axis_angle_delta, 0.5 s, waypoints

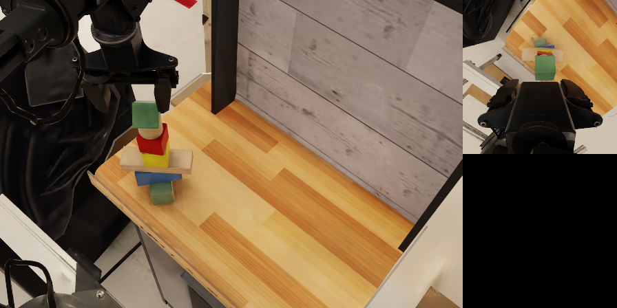R 217 94 209, 2 2 -100, 64 -77 0, 51. Camera 33 -195 597, 42 36 -83, 65 -76 0

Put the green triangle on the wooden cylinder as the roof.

position: -1.4 -0.9 0.5; rotation: -0.52 0.76 -0.40 1.1; gripper: 5.2
